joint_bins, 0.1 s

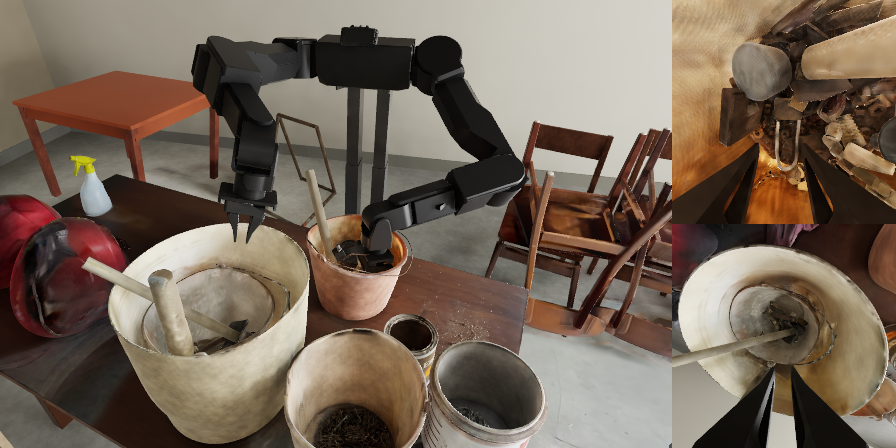R joints -99 9 113 -53 82 21 -76, 637 -111 330, 20 -19 -96, -34 90 -26, 18. L joints 52 -31 -81 91 50 1 -76, 418 114 79, 13 1 -99, -87 -47 -12, 48. Camera 1219 214 798, -80 -20 -56, -24 97 0

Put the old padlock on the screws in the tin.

123 131 128 111 127 141 126 48 132 128 123 128 130 130 129 124
